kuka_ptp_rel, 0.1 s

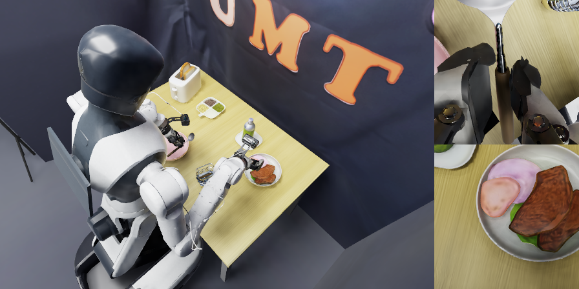R joints -89 -75 90 -127 -73 0 63, 455 -229 219, 81 16 -57, 18 -98 -2, 120. L joints 74 -41 -47 -138 33 36 -62, 266 79 176, 29 -46 -84, -42 -85 31, 9. Camera -118 -613 1256, 39 43 -81, 74 -67 0

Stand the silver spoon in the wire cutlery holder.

L: PTP_REL {A1 -1.14, A2 -2.95, A3 4.29, A4 1.04, A5 5.49, A6 -1.80, A7 2.77}
L: GRIP(0.0)
